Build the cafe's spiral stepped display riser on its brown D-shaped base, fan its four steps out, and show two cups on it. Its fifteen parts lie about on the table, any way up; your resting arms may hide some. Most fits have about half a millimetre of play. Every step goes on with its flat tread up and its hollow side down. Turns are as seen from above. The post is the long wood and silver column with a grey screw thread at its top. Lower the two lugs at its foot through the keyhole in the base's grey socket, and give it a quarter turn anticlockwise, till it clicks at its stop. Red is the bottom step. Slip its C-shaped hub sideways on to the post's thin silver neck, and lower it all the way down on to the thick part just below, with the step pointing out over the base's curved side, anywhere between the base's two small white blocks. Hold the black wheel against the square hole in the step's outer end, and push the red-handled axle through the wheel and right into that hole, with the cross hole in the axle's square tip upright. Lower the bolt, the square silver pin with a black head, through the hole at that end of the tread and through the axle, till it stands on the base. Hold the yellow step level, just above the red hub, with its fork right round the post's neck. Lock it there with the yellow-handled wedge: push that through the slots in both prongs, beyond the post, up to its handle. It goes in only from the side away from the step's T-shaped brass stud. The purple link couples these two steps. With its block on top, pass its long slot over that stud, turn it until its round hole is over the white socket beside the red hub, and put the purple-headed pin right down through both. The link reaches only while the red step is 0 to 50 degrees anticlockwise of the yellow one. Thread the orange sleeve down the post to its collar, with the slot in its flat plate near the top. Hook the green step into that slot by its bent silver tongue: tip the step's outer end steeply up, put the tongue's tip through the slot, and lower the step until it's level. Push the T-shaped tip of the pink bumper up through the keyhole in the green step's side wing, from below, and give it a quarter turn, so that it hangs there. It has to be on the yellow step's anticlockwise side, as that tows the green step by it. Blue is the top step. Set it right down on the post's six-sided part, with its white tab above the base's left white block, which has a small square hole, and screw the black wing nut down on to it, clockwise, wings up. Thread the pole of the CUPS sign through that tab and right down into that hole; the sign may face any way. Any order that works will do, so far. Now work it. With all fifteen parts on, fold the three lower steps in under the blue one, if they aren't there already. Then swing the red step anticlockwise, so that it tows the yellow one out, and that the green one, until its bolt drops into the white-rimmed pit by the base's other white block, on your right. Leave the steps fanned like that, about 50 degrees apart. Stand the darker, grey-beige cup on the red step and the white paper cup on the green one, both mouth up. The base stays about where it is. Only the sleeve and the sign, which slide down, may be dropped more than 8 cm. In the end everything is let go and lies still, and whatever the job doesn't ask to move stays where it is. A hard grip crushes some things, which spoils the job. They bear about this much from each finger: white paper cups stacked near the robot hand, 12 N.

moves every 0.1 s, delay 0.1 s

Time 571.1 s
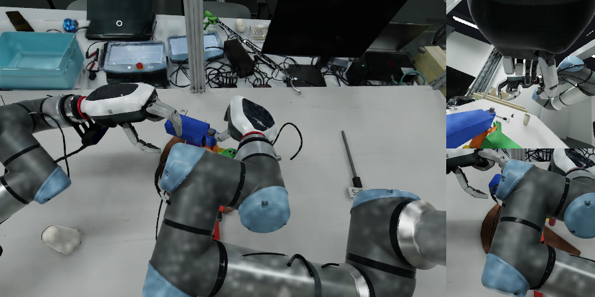C560 R509642350434570528538499592045 L474624326557524421427559466058

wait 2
L496504514495497500500
L484514549485488500500
L465528591473476500500
L447538618468469499500
L438539614470469498500
L449529582479477498500
